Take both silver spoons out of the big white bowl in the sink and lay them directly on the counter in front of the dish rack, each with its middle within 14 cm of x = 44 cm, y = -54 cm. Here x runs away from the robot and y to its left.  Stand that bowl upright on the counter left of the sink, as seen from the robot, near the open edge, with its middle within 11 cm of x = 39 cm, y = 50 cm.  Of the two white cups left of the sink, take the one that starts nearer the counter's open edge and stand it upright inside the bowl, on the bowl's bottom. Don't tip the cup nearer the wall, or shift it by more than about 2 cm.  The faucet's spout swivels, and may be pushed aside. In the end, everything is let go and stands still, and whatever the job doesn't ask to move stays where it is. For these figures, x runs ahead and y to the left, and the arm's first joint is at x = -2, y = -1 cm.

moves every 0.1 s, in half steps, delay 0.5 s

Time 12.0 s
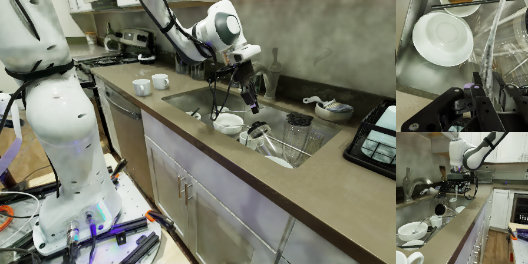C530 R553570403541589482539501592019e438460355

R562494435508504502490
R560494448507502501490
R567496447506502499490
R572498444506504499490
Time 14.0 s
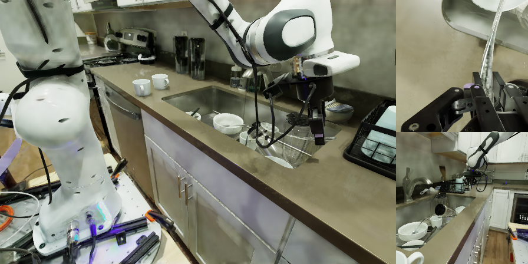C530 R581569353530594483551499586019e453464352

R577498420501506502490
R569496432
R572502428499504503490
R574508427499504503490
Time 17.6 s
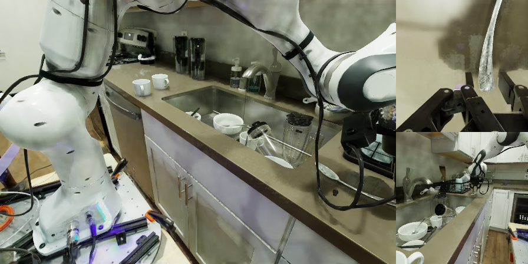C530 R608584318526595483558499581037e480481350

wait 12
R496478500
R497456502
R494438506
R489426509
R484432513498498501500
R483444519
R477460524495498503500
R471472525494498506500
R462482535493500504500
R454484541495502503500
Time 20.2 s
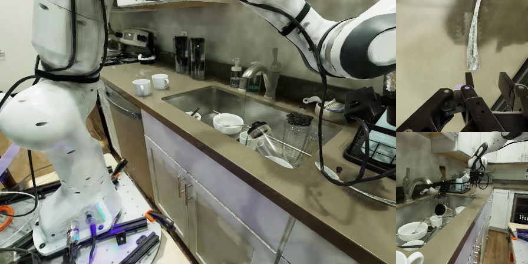C530 R606569323528595485556497583037e474476350

R426502573495504496500
R428502572495504496500
R446500551495504496500
R446500551495504496500
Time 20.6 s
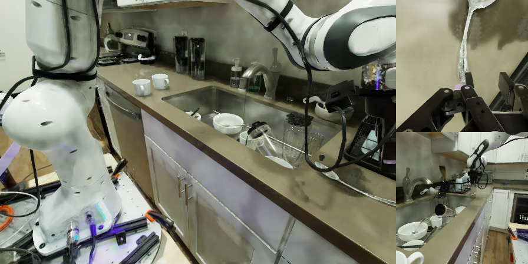C530 R600569333527595484555498583037e468472352

R447500553497504495500
R441500563497504495500
R451500552497504495500
R451498555497502495504
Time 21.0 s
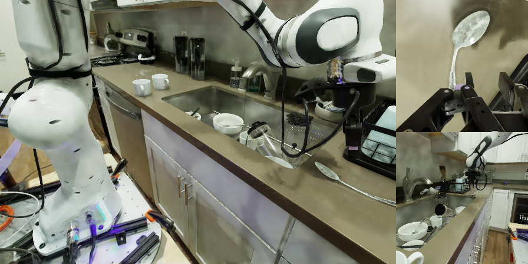C530 R591570345527595483555499583037e461468353

R448498559497502495500
R443500566496502493500
R453500551497504495500
R452500554497504495500
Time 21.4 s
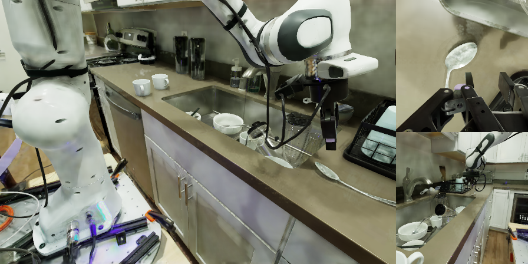C530 R584570354528594482555499584037e456466354

R451500555497504495500
R445500562496504493500
R455500550497504495500
R453498551497504495500
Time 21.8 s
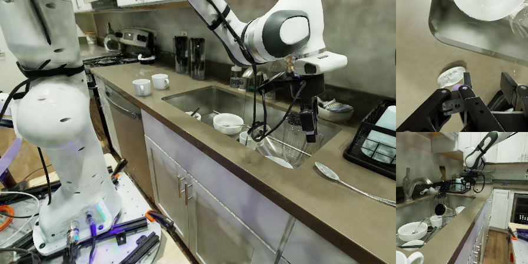C530 R577571364529594482554500584042e451464354

R451498552497504495500
R445498561495504496500
R454498549495504496500
R452498550495504496500
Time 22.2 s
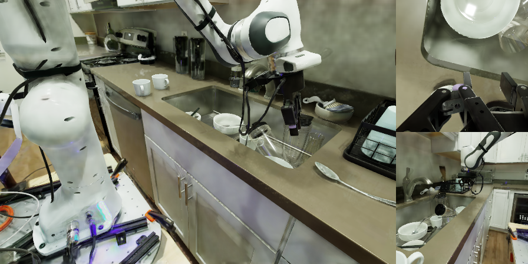C530 R570571374530594482554499584042e447462354

R450498551495506496500
R444498556495506496500
R455498543495506496500
R455498546495504496500
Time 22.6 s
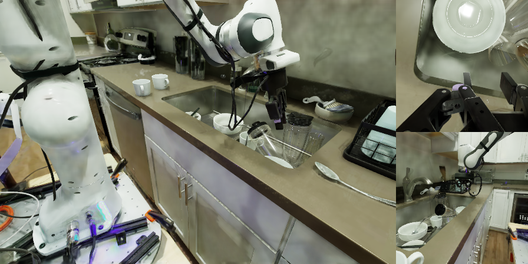C530 R563572384531593482553498585042e444462354

R454498549494504497500
R447498557494504497500
R458496544495506496500
R457496547494506494500
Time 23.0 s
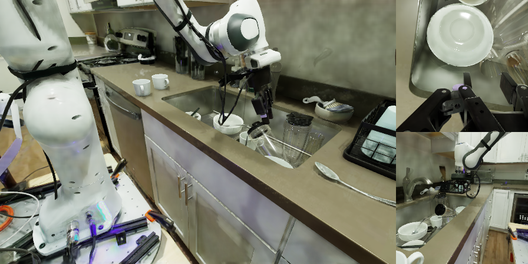C530 R556573394532593482553498585042e441461355

R457498549494506494500
R450498558494504494500
R459498546494504494500
R460498547494504494505
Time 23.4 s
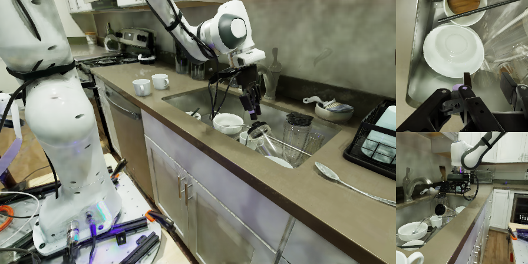C530 R549573403532593482552499585042e439461356

R459498550494506494505
R455498559494506494500
R466498546494506494500
R469498552494506494500
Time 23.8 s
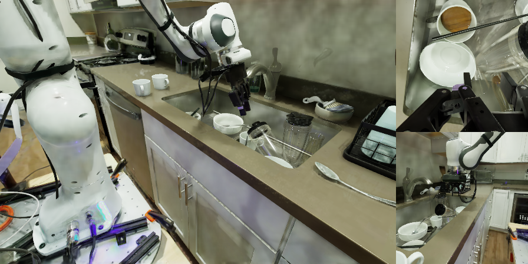C530 R542574413533593482551499586042e438461357

R470498558494506494500
R467500569496506493500
R478500558496504493500
R481506565494504494500
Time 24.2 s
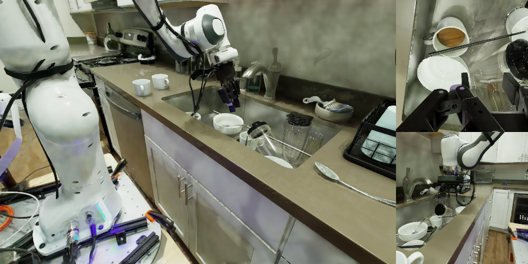C530 R534575422533592481551499586046e437461359

R486510570494506494500
R484514582493506492500
R492514568493506492500
R501522575493506492500
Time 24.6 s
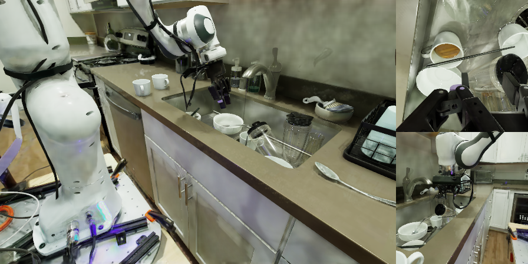C530 R526575430534592481551498586046e436461360

R508526580494506494500
R512526576494506494500
R522536581494506494500
R532542585493506492500
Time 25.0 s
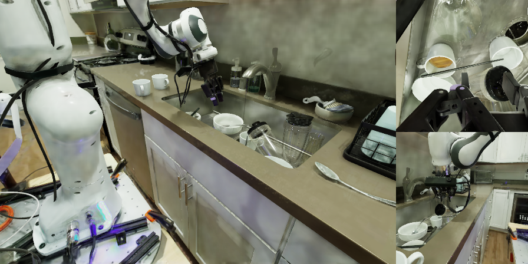C530 R521576440535592481550499586046e438462364

R533536567495506491500
R546544566495506491500
R557548565495506491500
R560548563496506493500
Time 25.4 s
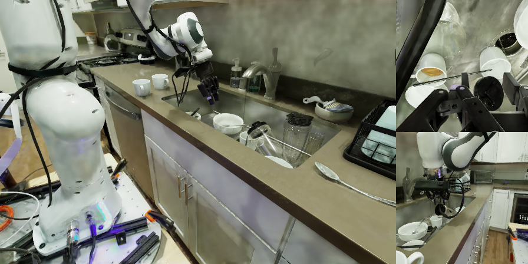C530 R519579450536591481550499587046e442465371

R571554561496506493500
R580558556493504492500
R584558552495504491500
R577550544495504491500
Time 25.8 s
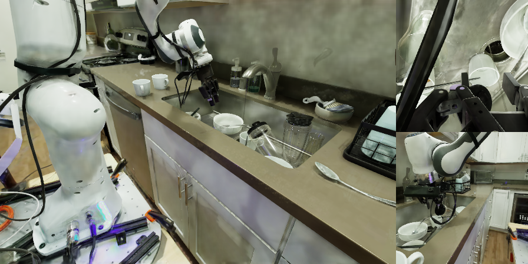C530 R522585458537591480550499587046e448469379

R571544536495504491505
R563536531495504491505
R556528526495502491500
R551524522495502491500
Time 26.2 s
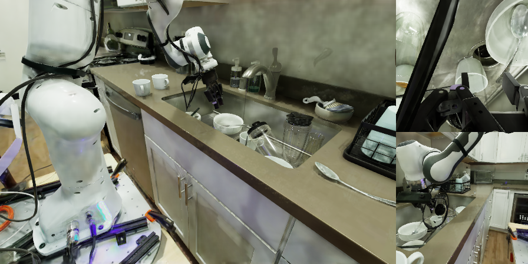C530 R529592465537591480550499587046e454475386

R545520519496502493500
R543516515496502493500
R540516514496502493500
R539516513494500494500
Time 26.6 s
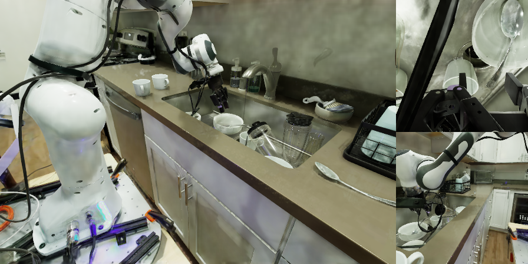C530 R535598469537590479550499586051e459481391

R538516511494500494500
R535514510494500494500
R531510506494500494500
R527506503494500494500
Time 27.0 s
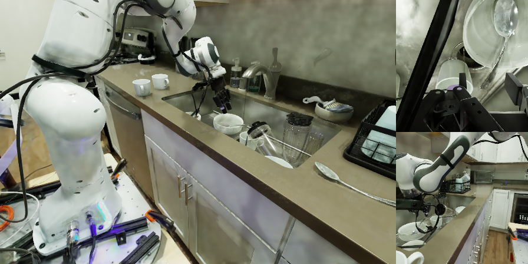C530 R539600471538590479551499586051e461484394

R524504502494500494500
R524504502494500494500
R522504502494500494500
R519506501494500494500
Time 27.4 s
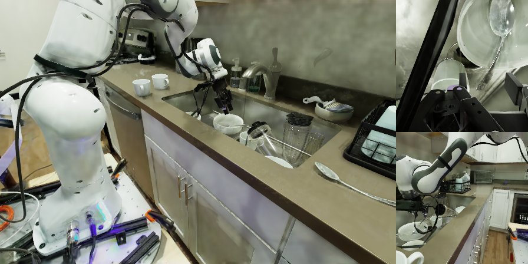C530 R541601472538590479551499586051e462486395

R511504503
R505502504
hold
R498496501
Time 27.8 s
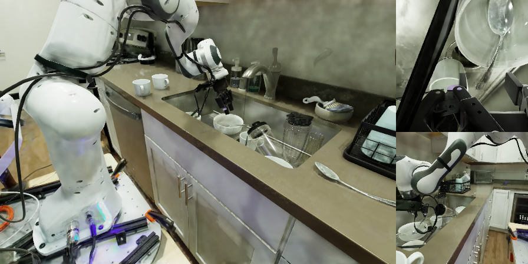C530 R542601472539590478551499586051e462487396

R497496499
R498498497
R498498497
R498498497
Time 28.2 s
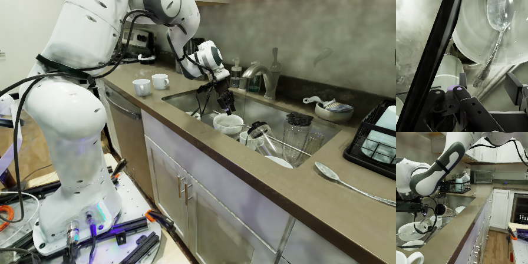C530 R544602472540588476550500586051e463489397

R498500497
R498500497
R498500497
R496500497
R514510492501512502500
